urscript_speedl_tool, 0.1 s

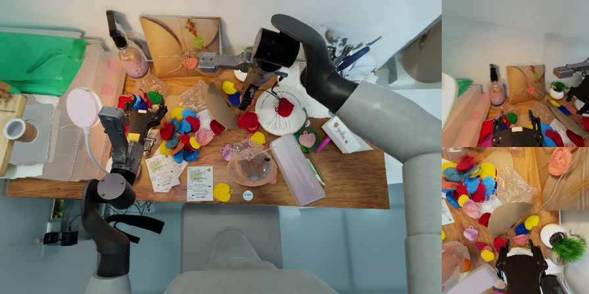R 62 699 310, -17 98 4, 20 0 98, 54. L -201 635 267, 12 29 95, 99 0 -12, 71. Camera 756, -1 98 22, 100 1 0

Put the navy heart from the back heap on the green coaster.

speedl(in_tool([0.030, 0.006, 0.029, 0.01, -0.03, 0.00]), a=5) # right
rq_move(63) # right
speedl(in_tool([0.000, 0.000, 0.000, 0.00, 0.00, 0.00]), a=5) # left
rq_move(0) # left
